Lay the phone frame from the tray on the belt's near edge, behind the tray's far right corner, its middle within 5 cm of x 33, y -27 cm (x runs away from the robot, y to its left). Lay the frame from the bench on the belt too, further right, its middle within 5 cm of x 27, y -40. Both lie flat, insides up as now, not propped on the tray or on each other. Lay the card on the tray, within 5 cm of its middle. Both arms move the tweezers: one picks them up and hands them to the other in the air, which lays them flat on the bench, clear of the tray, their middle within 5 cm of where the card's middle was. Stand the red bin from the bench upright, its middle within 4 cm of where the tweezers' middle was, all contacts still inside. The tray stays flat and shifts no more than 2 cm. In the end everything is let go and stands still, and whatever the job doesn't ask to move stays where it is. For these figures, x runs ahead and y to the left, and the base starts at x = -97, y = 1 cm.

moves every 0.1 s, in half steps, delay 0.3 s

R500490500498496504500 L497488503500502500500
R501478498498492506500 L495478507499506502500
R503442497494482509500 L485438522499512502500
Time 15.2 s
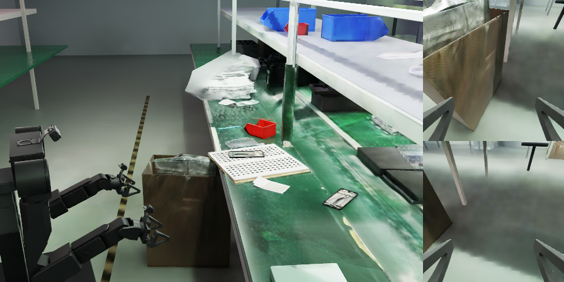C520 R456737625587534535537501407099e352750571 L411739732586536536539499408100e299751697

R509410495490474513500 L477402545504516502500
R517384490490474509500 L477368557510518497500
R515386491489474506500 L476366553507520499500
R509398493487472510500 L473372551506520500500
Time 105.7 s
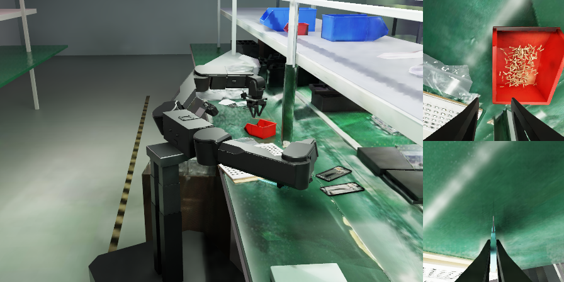C520 R568697642474594520439500421007e565635566 L561671801501600500573499568039e490611793

R498504499500500500529
R496502498500502500523
R496500500499500502505
R495500497
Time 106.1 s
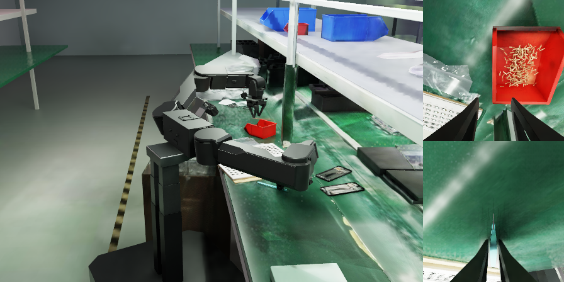C520 R568698642474594521439500421031e565636566 L561671801501600500573499568039e490611793

R496500500
R496500500
R496500500
hold
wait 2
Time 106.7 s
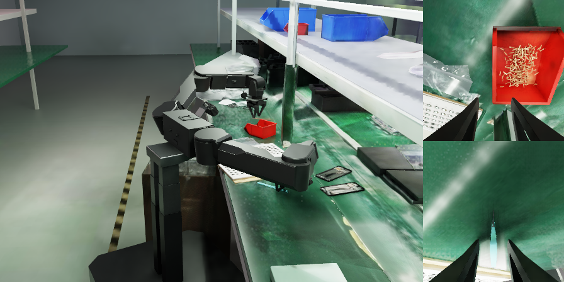C520 R569699642474594521439500421035e565636566 L561671801501600500573500568039e490611793

R500490500 L494518508
R500482500 L487538516
R504456502501500498506 L485550515
R507426504502500496506 L487548511
R512438502502500492500 L494528503
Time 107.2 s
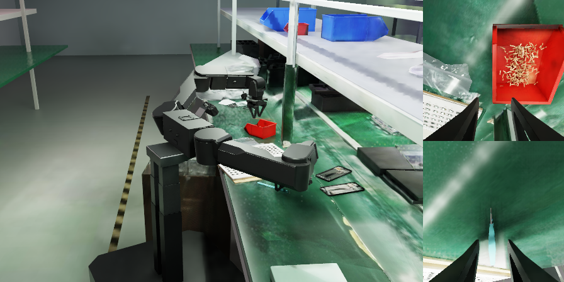C520 R568698642472594520439499421035e564635566 L562673801501600500573499568039e490612793

R512444502501502494505 L496524500
R506442501499500497505 L495524502
R513446505502500492500 L493522501
R509466505 L492520503
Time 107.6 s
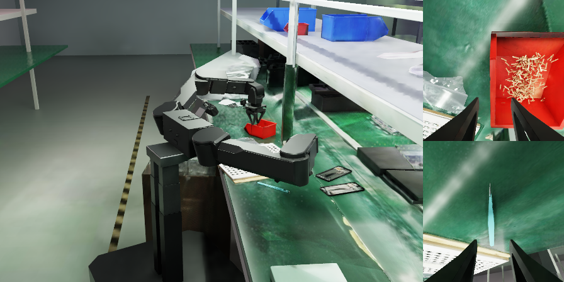C520 R567688642471594520439498421040e563631566 L561682802500600500573500568039e491616795

R506478501 L494518503
R508482502 L494512503
R507488504 L494506503
R505490503 L496498503501502498461
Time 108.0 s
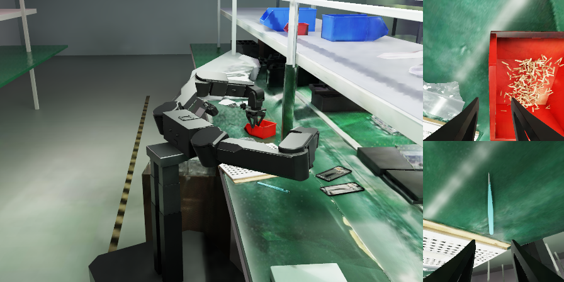C520 R567681642472594520438499421044e562627566 L561687802500600500573500568039e491618796

R505490503 L496496503501502498461
R505490503 L496496503501500498475
R506490505 L496496503
R504492505 L496496503
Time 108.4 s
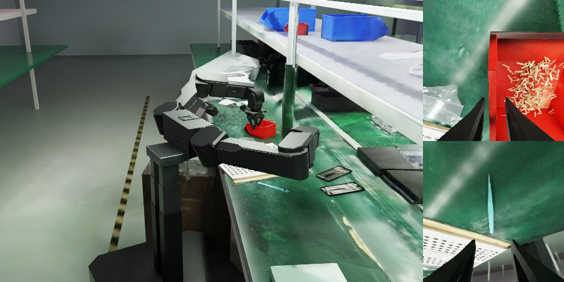C520 R567680642472594521438499421044e561627566 L561689802500600500573500568015e491619796

R504496502 L496496503
L496496503
L499494502
L500490500
